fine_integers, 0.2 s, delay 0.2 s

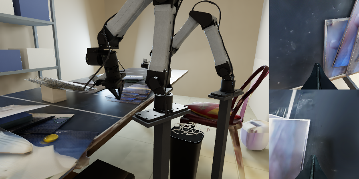R 416 -55 32, 35 51 -78, 60 -76 -23, 0. L 217 280 34, 10 -25 -96, 49 -83 27, 0. Camera -390 647 230, 78 -59 -23, -60 -80 0
41632,-5542,3249,-25155,-7677,-7127,0,21713,28014,3433,27665,7532,430,0

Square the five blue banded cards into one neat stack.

41282,-5570,1557,-25216,-7609,-7140,0,22375,28083,2042,27778,7243,794,0
